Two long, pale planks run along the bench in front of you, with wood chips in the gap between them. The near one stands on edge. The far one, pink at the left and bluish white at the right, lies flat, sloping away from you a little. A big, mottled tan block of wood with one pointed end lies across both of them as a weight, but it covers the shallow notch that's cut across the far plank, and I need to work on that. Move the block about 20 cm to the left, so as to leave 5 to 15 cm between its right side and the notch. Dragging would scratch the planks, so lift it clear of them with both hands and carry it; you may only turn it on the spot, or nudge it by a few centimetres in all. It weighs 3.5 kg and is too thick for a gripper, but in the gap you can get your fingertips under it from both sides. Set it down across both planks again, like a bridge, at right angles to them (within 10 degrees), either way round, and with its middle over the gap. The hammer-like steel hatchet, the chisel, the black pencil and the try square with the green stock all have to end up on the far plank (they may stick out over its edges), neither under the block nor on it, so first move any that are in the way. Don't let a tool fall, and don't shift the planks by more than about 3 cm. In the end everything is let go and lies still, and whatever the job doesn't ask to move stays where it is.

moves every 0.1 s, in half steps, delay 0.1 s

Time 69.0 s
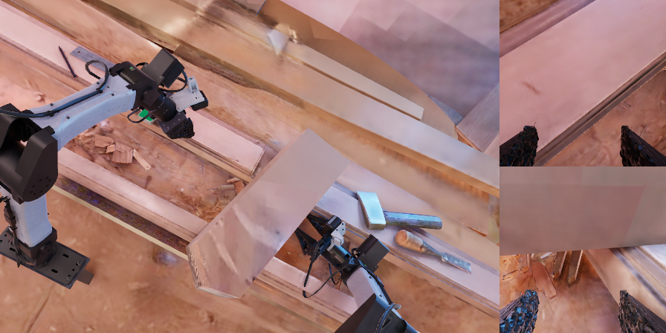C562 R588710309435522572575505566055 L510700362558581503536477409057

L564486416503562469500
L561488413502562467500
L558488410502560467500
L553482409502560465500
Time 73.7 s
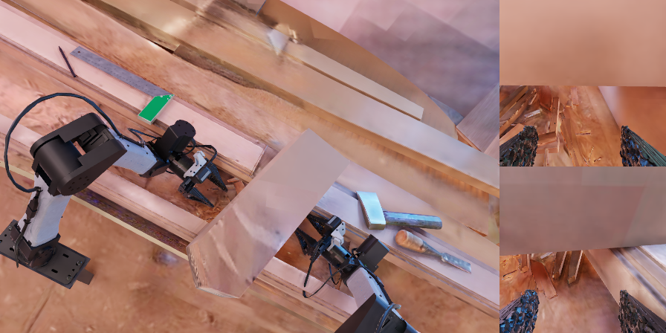C562 R588710309435522572575505566055 L533711320580512441440504420057

L499512485495506504500
L499512485495506504500
L499512485495506504500
L499512485495506504500
L499512485495506504500
L499512487495506504500
L499510492495504504500
L499504496
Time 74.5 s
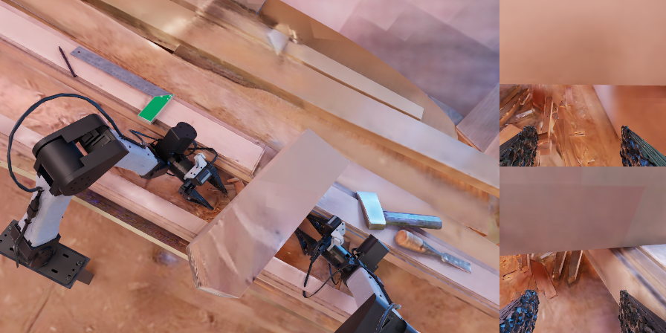C562 R588710309435522572575505566055 L533712318578512439438502421057

hold
hold
R477504496502496499500 L528502506502498499500
R456510491502490499500 L556504513506494498500
R442512488502488499500 L571506512506494498500
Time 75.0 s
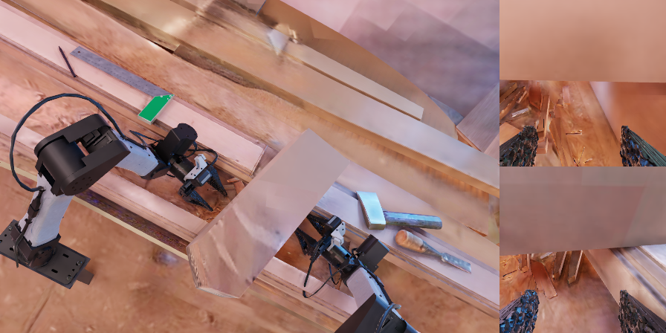C562 R587710308434522572575505566055 L535714317577512437437500422057

R434510491502486499500 L578500513507492495500
R440508493504486499500 L572492515506488493500
R449506496504488499500 L569488519506488493500
R454506496501490497500 L567482519506486493500
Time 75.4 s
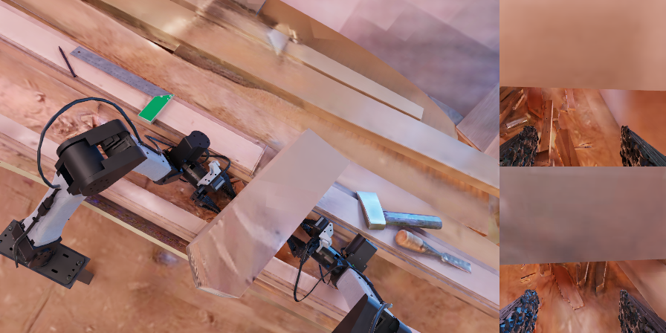C562 R578712307429522567570505572055 L543717315577512437437498423057

R453504494501492497500 L570478521506486493500
R451502495501492497500 L569478519506486493500
R451506495499492498500 L568480517506486493500
R464512494496494500500 L552482519506488493500
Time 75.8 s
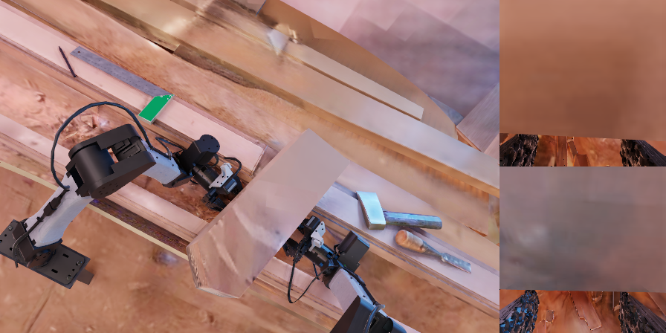C562 R572710307426521564566502575055 L551716314577512438438499422057

R476516494494498500500 L536482523506488493500
R485500495497498503500 L516472520505490492500
R490486497500496504500 L501464515505494492500
R489476498504494505500 L503458514507494489500
